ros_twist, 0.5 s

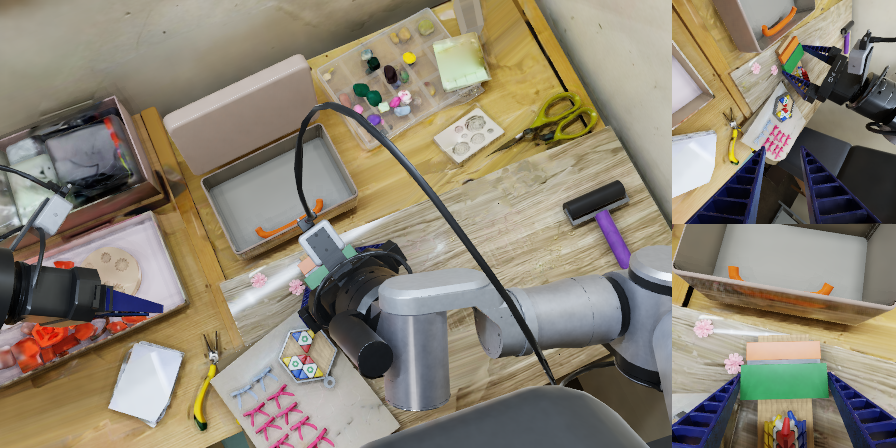R 324 -27 20, 50 18 -85, 34 -94 0, 86. L 329 196 161, -23 -73 -64, -20 -61 77, 36. Camera 181 19 957, 21 -7 -97, -32 -95 0

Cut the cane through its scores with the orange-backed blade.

right_twist: {linear: {x: 0.000, y: 0.000, z: 0.000}, angular: {x: 0.00, y: 0.00, z: 0.00}}
right_gripper: {position: 0.066}
left_twist: {linear: {x: 0.000, y: 0.000, z: 0.000}, angular: {x: 0.00, y: 0.00, z: 0.00}}
left_gripper: {position: 0.035}
